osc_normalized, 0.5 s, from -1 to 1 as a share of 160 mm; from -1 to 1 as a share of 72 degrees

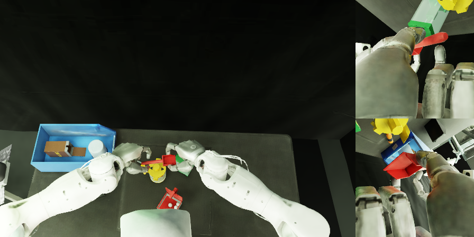R 469 -18 214, -2 54 -84, -99 -12 -6, 37, tips -54 -72 197, -52 -118 197, -28 -80 96, -7 -84 89, 10 -90 78. L 460 70 214, 1 -49 -87, 100 1 0, 27, tips -44 76 194, -42 110 193, -26 77 97, -6 78 93, 13 85 83. Camera 68 -38 1311, 47 0 -88, 1 -100 1

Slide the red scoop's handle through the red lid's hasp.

[0.000, 0.000, 0.000, 0.000, 0.000, 0.000, 0.51, 0.000, 0.000, 0.000, 0.000, 0.000, 0.000, 0.000, 0.000, 0.000, 0.000, 0.000, 0.000, 0.000, 0.000, 0.000, -0.002, 0.117, 0.212, 0.000, 0.000, 0.000, 0.41, 0.000, 0.000, 0.000, 0.000, 0.000, 0.000, 0.000, 0.000, 0.000, 0.000, 0.000, 0.000, 0.000, 0.000, 0.000]
